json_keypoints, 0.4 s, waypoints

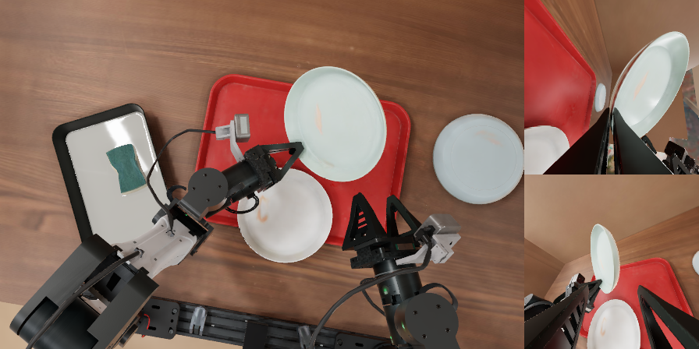R 283 -134 230, 89 32 -33, 11 -84 -52, 66. L 354 -10 129, 63 -76 -15, 11 -11 99, 5. Camera 260 31 842, 6 1 -100, 18 -98 0
{"right": {"points": [176.7, -171.9, 268.8, 278.6, -97.3, 252.0, 288.2, -169.8, 207.1]}, "left": {"points": [278.4, 81.1, 147.5, 355.5, -11.5, 141.6, 352.8, -8.7, 116.5]}}

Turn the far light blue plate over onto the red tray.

{"right": {"points": [177.2, -171.2, 267.9, 278.9, -96.6, 249.0, 287.8, -170.2, 204.3]}, "left": {"points": [279.9, 80.7, 148.8, 356.8, -11.6, 141.0, 354.8, -9.4, 121.3]}}
